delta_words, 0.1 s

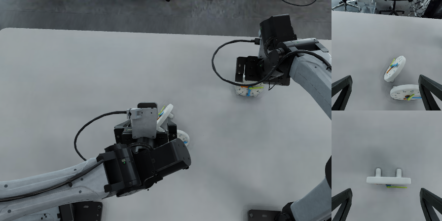R 261 688 372, 0 95 32, 100 2 -8, 98. L -45 638 208, 3 61 79, 100 -6 0, 97. Camera 798, 0 93 36, 100 0 0

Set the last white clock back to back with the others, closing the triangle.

R right 0 tipaway 0 open 1 L left 21 up 18 away 6 tipnear 8 cw 3 tipright 1 open 1
